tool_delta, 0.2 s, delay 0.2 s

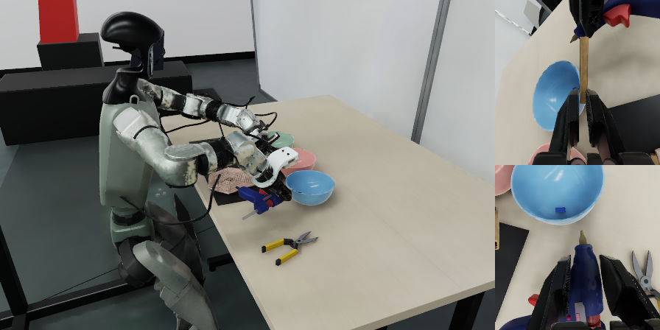R 86 551 877, 50 78 38, 55 5 -83, 30. L 71 536 988, 45 50 -74, -81 58 -9, 7. Camera 628, 0 47 88, 100 1 0

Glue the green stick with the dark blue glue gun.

R472515534495490501470 L493524492482496519493
